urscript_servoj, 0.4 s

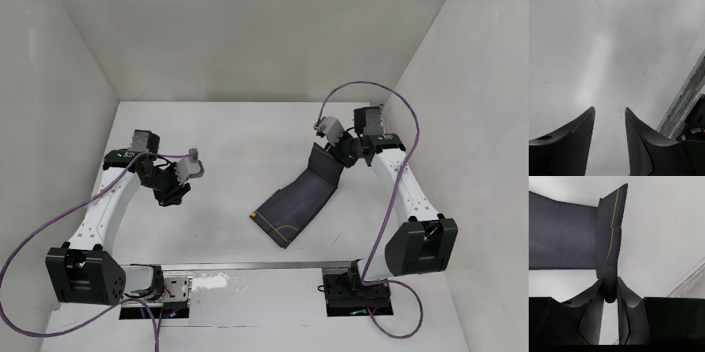R joints 4 84 76 -47 -15 -47, 361 -260 200, 51 29 -81, 75 -61 26, 12. L joints -6 75 67 -68 27 60, 243 233 174, 17 -46 -87, -93 -37 1, 32. Camera -133 8 955, 49 -4 -87, -3 -100 3
servoj([0.0772, 1.4687, 1.3194, -0.8232, -0.2605, -0.8184]) # right
rq_move(220) # right
servoj([-0.1080, 1.3159, 1.1745, -1.1796, 0.4793, 1.0507]) # left
rq_move(162) # left

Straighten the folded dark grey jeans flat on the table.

servoj([0.2975, 1.2772, 1.2012, -0.8016, -0.0175, -0.6315]) # right
rq_move(229) # right
rq_move(161) # left
